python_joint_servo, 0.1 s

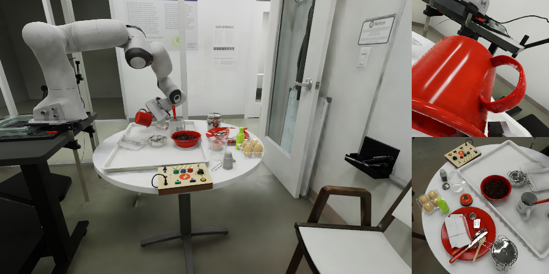R joints 1 83 43 -81 -23 84 -128, 314 316 93, -87 -28 -40, -45 78 44, 7. Camera 441 -1025 441, 18 92 -35, 98 -19 0
arm.servo_j([0.025, 1.449, 0.744, -1.419, -0.395, 1.468, -2.235])
arm.gripper.move(0.007)

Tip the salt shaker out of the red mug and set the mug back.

arm.servo_j([0.021, 1.444, 0.746, -1.427, -0.392, 1.470, -2.234])
arm.gripper.move(0.000)
